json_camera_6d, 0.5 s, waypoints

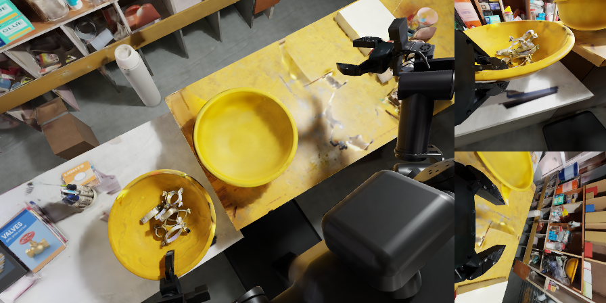R 395 -338 911, -65 -33 69, 60 -77 20, 103. L -210 397 998, -16 -46 87, 16 86 48, 26. Camera 1153, 0 -26 -97
{"right": {"position": [0.395, -0.338, 0.911], "rotation": [-0.466, -0.542, -0.700, 0.605, -0.772, 0.195], "gripper": 0.103}, "left": {"position": [-0.210, 0.397, 0.998], "rotation": [0.973, -0.221, 0.061, 0.164, 0.859, 0.484], "gripper": 0.026}}

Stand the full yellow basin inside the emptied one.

{"right": {"position": [0.395, -0.338, 0.911], "rotation": [-0.466, -0.542, -0.700, 0.605, -0.772, 0.195], "gripper": 0.103}, "left": {"position": [-0.210, 0.389, 0.969], "rotation": [0.975, -0.212, 0.062, 0.156, 0.860, 0.486], "gripper": 0.000}}
